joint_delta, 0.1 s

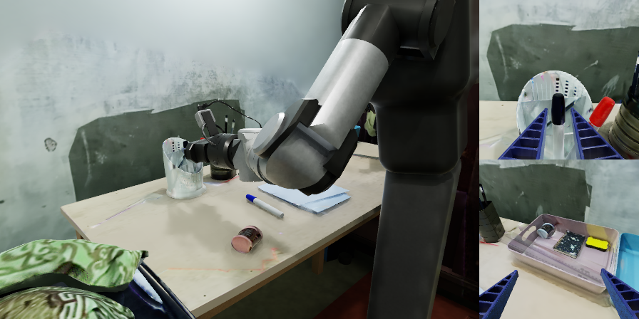R joints 43 -54 -7 -133 -23 3 -65, 331 -327 173, 92 23 -32, 24 -97 -3, 103. L joints -17 44 -39 -101 -53 31 -9, 530 182 145, 97 -21 -12, -20 -98 5, 31. Camera -187 873 435, 58 -75 -32, -80 -60 -1

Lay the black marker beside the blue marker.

L493496500509501497499501
